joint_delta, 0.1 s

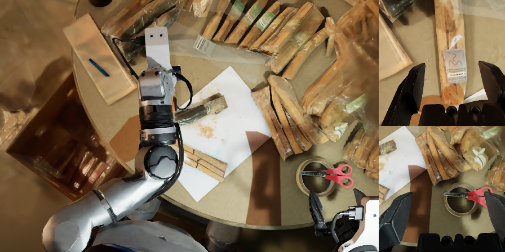R joints -1 -43 -41 -33 -7 79 85, 240 -278 192, 72 33 -61, 37 -93 -7, 84. L joints -77 -18 72 25 54 74 10, 383 152 69, 36 21 -91, 48 -87 -1, 63. Camera 148 -12 858, 17 7 -98, 36 -93 0

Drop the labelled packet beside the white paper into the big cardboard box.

L512503510521487472513499
